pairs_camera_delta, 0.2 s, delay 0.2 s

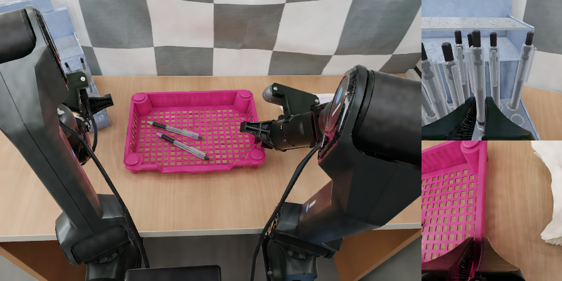R 111 -3 693, -37 11 92, 92 20 34, 7. L -309 -101 703, -33 -52 79, 94 -27 21, 9. Camera 581, 2 -62 -78

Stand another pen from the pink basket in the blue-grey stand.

R: position x=-1 y=+4 z=+1 rotation rx=-1.0 ry=-0.4 rz=+0.0 grip=-6 | L: position x=+2 y=+6 z=+1 rotation rx=-0.5 ry=+0.2 rz=-0.1 grip=-5
